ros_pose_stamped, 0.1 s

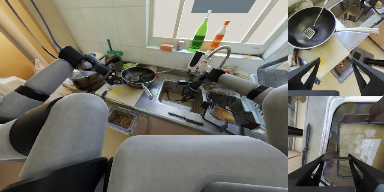R 487 -243 55, -14 39 -91, 96 -16 -22, 66. L 507 228 204, 31 -56 -77, -88 -48 0, 89. Base. Camera 64 62 501, 70 0 -72, 0 -100 0
right_pose: {position: {x: 0.4865, y: -0.2430, z: 0.0546}, orientation: {x: -0.757, y: -0.617, z: -0.069, w: 0.202}}
right_gripper: {position: 0.0659}
left_pose: {position: {x: 0.5068, y: 0.2281, z: 0.2041}, orientation: {x: 0.809, y: -0.481, z: 0.292, w: 0.172}}
left_gripper: {position: 0.0889}
base: {forward: 0.0000, left: 0.0000, turn_left: 0.000}

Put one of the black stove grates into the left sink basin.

right_pose: {position: {x: 0.4931, y: -0.2468, z: 0.0251}, orientation: {x: -0.762, y: -0.608, z: -0.069, w: 0.212}}
right_gripper: {position: 0.0249}
left_pose: {position: {x: 0.5068, y: 0.2280, z: 0.2043}, orientation: {x: 0.809, y: -0.480, z: 0.292, w: 0.171}}
